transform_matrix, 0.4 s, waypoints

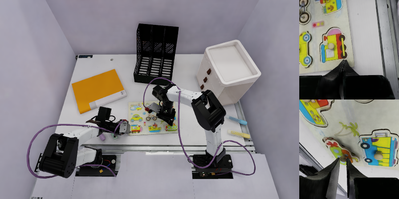R 210 -96 30, -29 8 -95, 91 -28 -30, 12. L 162 142 25, 4 -85 -52, -99 4 -14, 0. Camera -169 9 957, 51 2 -86, 0 -100 -2
right matrix: 0.291 0.912 -0.288 0.210 0.957 -0.281 0.075 -0.096 -0.012 -0.297 -0.955 0.030; gripper: 0.012
left matrix: -0.140 -0.990 0.037 0.162 -0.523 0.042 -0.851 0.142 0.841 -0.138 -0.524 0.025; gripper: 0.000

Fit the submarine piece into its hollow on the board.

right matrix: 0.274 0.921 -0.278 0.207 0.962 -0.263 0.077 -0.094 -0.002 -0.289 -0.957 0.035; gripper: 0.000
left matrix: -0.106 -0.994 0.039 0.160 -0.571 0.029 -0.821 0.150 0.814 -0.109 -0.570 0.015
